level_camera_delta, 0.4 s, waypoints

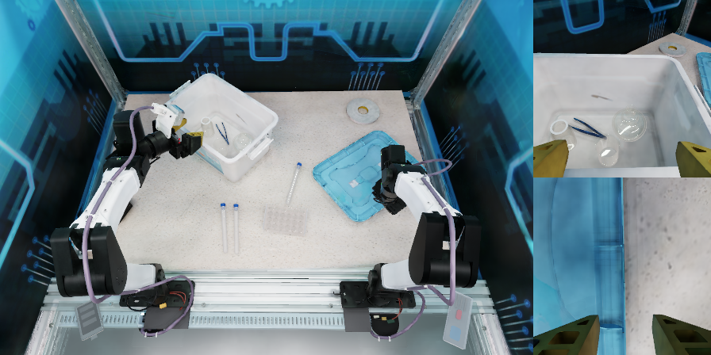R 370 888 429, 27 94 18, 56 0 -83, 31. L -208 703 561, 65 32 69, 74 -5 -67, 66. Camera 953, 0 87 50, 100 0 0

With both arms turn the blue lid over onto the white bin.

R500500500500500500499 L505480492507506499501
